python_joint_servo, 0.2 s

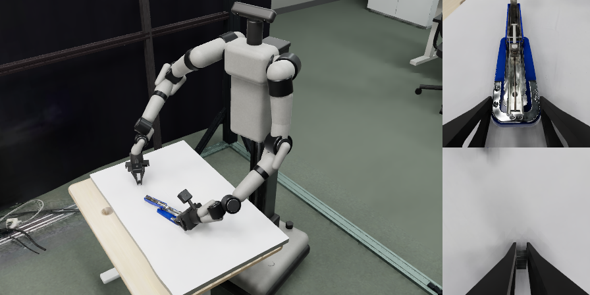R joints 9 60 -16 -104 6 31 -37, 407 -319 13, 23 26 -94, 76 -65 1, 12. L joints -4 12 -22 -63 -21 -17 -61, 460 -20 17, 0 -82 -57, -100 1 -1, 56. Torso joints 640. Base. Camera 1396 920 1255, -65 -51 -56, -62 78 0
right.servo_j([0.157, 1.043, -0.273, -1.809, 0.097, 0.546, -0.648])
right.gripper.move(0.012)
left.servo_j([-0.078, 0.204, -0.375, -1.099, -0.372, -0.300, -1.058])
left.gripper.move(0.056)
torso.move(0.640)
base.move(0.000, 0.000, 0.000)

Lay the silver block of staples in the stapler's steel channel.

right.servo_j([0.165, 1.066, -0.270, -1.834, 0.114, 0.546, -0.646])
right.gripper.move(0.000)
left.gripper.move(0.016)
